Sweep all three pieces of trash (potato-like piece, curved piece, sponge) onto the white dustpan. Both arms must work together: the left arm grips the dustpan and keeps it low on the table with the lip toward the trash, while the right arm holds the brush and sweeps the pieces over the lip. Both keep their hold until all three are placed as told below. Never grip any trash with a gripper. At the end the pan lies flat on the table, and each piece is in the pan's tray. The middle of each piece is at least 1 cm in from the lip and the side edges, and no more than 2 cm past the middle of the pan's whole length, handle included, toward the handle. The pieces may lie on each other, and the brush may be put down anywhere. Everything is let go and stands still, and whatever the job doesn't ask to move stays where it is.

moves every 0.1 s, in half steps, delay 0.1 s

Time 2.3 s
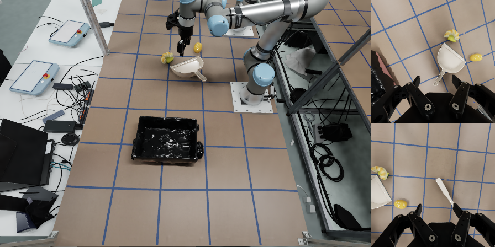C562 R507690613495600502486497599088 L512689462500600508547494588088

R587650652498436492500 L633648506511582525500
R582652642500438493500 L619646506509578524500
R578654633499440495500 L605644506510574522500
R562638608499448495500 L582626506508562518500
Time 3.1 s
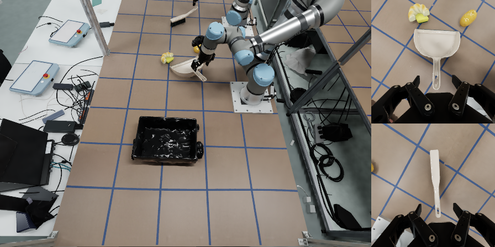C562 R523722641500600500445500583088 L535719463491598518586499551088

R507516508 L506512501501506503500
R501508505 L502504501
R501504503
hold
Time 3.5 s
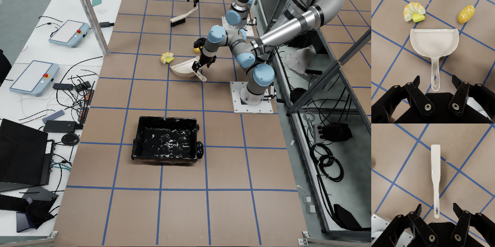C562 R523724642500600500443500582088 L536721463490598518587499549088

hold
hold
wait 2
R498526499500500500467 L497526505500500500476
R498554499500500500467 L493552512500500500476
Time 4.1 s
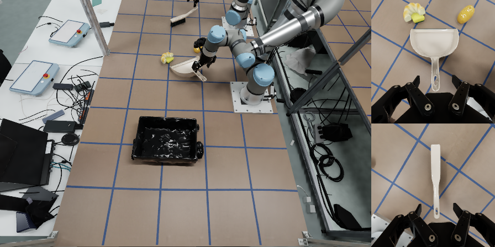C562 R523724642500600500443500582088 L536721463490598518587500549088

R498582499500498500467 L492580518500500500476
R497600498 L491600523
R498600499500498500483 L492600521500500500482
R498594499 L493596519
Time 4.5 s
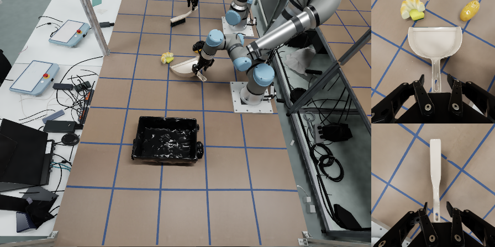C562 R523734642500600500443500582055 L534730465490598518587500549064

R499568497500500500460 L496570514500500500460
R499542497500500500460 L498544511500500500460
R499522497500500500460 L501524505498500499460
R501510498 L502510504
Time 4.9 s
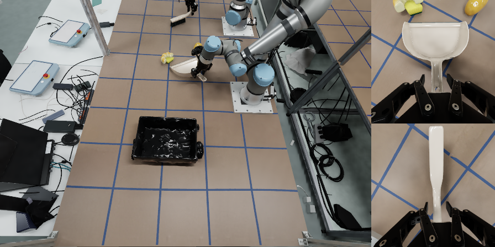C562 R523742642500600500443500582039 L533738467489598518587500549056

R501504498500500500461 L502506501499500497460
R501502498500500500477 L502504501501500498460
R501500498500500500477 L502502501501500498470
R501500498501500498477 L502502501500500500470
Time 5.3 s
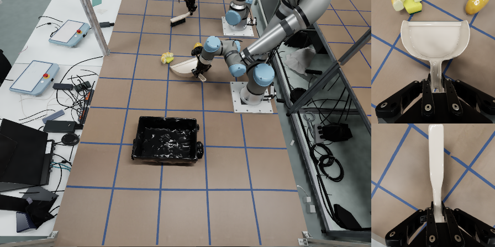C562 R523742642500600500443500582023 L534739467490598518587500549031

L502502501500500500470
hold
hold
hold
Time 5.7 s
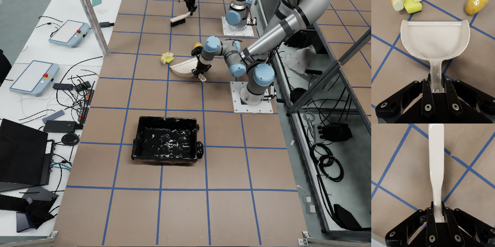C562 R523742641500600500443500582023 L534739467490598518587500549031

hold
hold
hold
R494484483 L487492490498500499490
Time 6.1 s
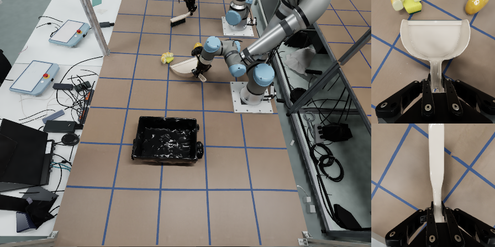C562 R523742642501600500443500582023 L534739467490598518587500549031

R489468463 L473484482497498498490
R478436427499502502490 L450482471
R470410397 L429482463
R461400371501504503490 L422488464497498498490
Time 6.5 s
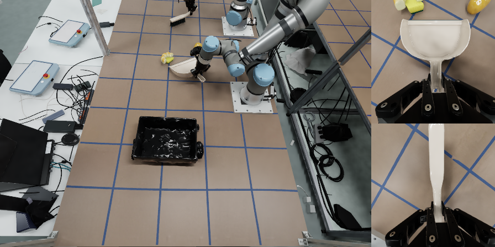C562 R522739637501600500443501582023 L531738466491598517587500549031

R457398355 L421492466495498497490
R459418356499504502490 L426496471493498496490
R463438365 L431498476490498497490
R474460402 L448500482492498498490
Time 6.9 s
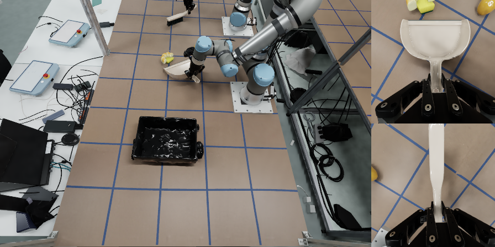C562 R516727619501600500445500583023 L521737461492599515586500550031

R483476434 L465500489
R492488463 L479498492
R495494481 L488498497
R498498492 L492498498
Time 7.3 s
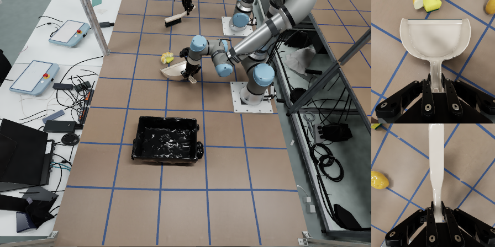C562 R514724611500600500445500584023 L517737460493599512586500551031

L494498499
R500502504 L496498500
R500502507
R500502507
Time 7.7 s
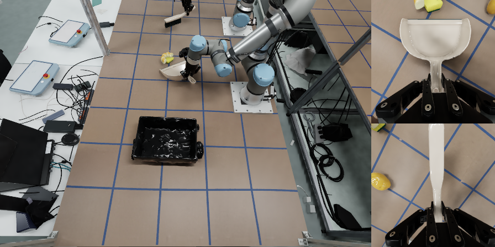C562 R514723610500600500445501583023 L517737460492599512586500551031

R500502507
R501502505
hold
hold
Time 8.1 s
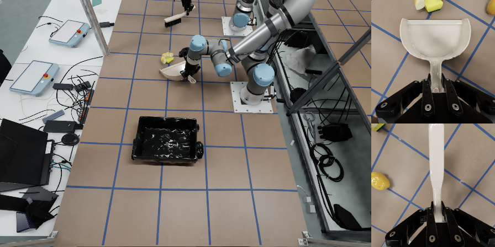C562 R514724611500600500445500583023 L517737460492599512586501551031

hold
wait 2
R493500473500502500490
R485498450
R473498403500504500490
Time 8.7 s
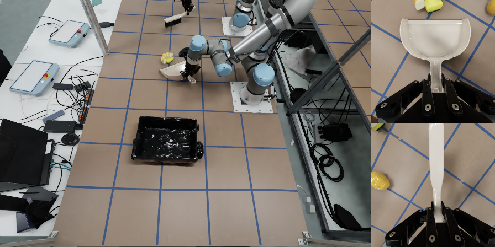C562 R514724610500600499445501584023 L517737460492599512586501551031

R460498366
R450500330502504501490
R442500305502504501490
R440502289502506501490
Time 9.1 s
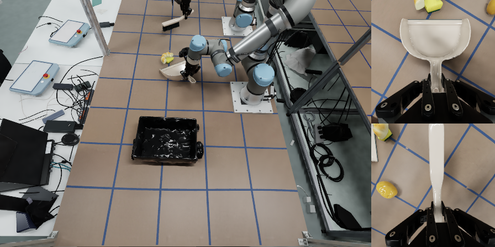C562 R509724594500600500447501585023 L517737460492599512586501551031

R437504278
R438506284500506500490
R441506290
R452506320
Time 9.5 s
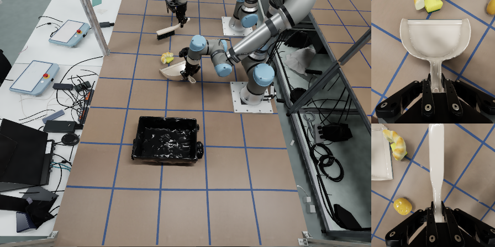C562 R501724568500600500449500586023 L517737460492599512586501551031

R459506347500504500490
R473504394
R483502434
R491502464
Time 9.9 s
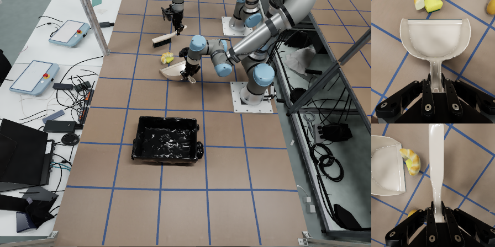C562 R497725551500600500450500587023 L517737460492599512586501551031

R494500483
R498500492
R498500496
hold
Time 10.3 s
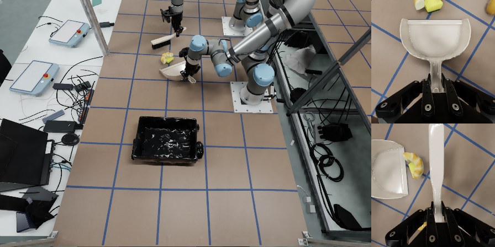C562 R496725548500600500450500587023 L517737460492599512586501551031

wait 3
R503526499
R505550496
R511588485 L500500500498500499490
R516616477
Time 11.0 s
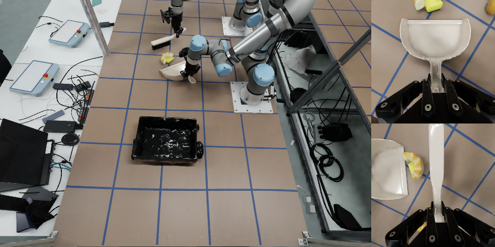C562 R496728548500600500450500587023 L517737460492599512586501551031

R530602453
R542580432 L501500498498500496490
R553550413
R559528402
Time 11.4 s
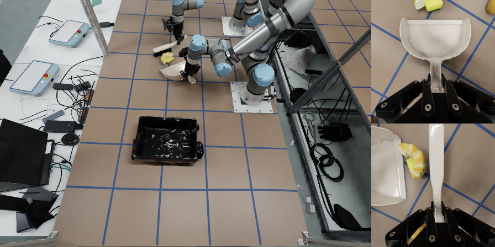C562 R500740542500600500450500587023 L517737460493599511586500551031

R562512397
R563504395
R559496398
R557490401
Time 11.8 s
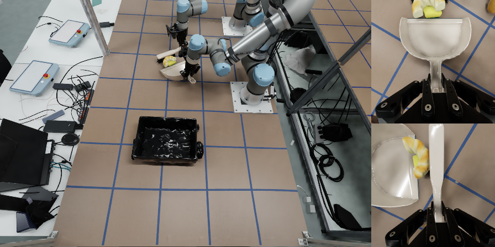C562 R507741530500600500450500587023 L517737460494599510586500551031

R553490408
R551490412
R548492417
R546494420
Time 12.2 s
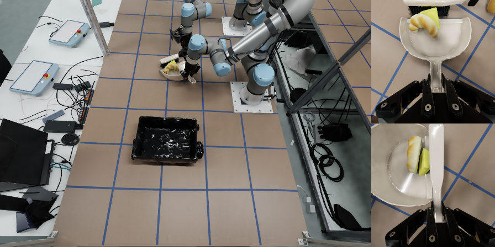C562 R513740519500600500450500587023 L517737460494599511586500551031

R535496439
R524498458
R514500476
R507500488
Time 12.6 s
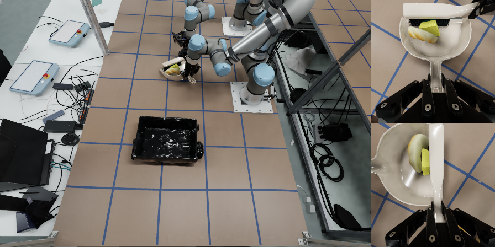C562 R517740512500600500450500587023 L517737460494599511586500551031

R503500495
hold
R498500503
R497500505
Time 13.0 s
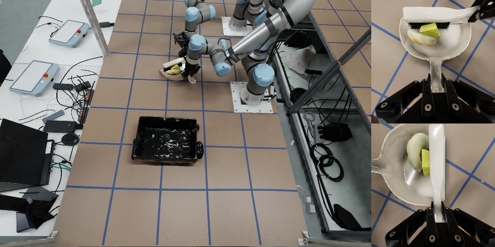C562 R518740511500600500450500587023 L517737460494599511586500551031

R497500505
R497500505
R497500505
hold
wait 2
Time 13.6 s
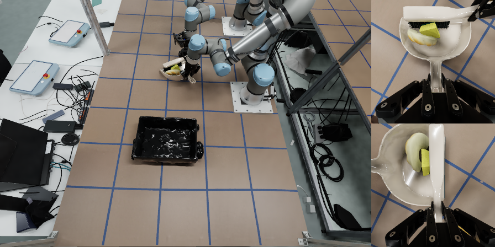C562 R518740511500600500450500587023 L517737460494599511586500551031

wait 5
R489494519
R477488540
R481468577500504500490 L501500503502502501490
R490452610500508500490 L504500505
